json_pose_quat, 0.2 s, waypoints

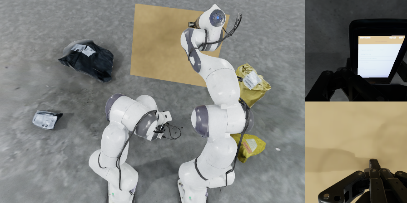R 794 -192 567, 77 4 -64, -6 100 0, 0. L 411 -21 20, 35 -19 -92, 49 87 0, 74. Camera -156 32 1220, 53 2 -85, 4 -100 1
{"right": {"position": [0.794, -0.192, 0.567], "rotation": [0.423, -0.027, 0.906, 0.012], "gripper": 0.000}, "left": {"position": [0.411, -0.021, 0.020], "rotation": [0.197, 0.246, 0.947, -0.051], "gripper": 0.074}}

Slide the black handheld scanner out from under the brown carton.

{"right": {"position": [0.805, -0.198, 0.565], "rotation": [0.424, -0.031, 0.905, 0.013]}, "left": {"position": [0.385, -0.016, 0.029], "rotation": [0.202, 0.250, 0.945, -0.051], "gripper": 0.034}}
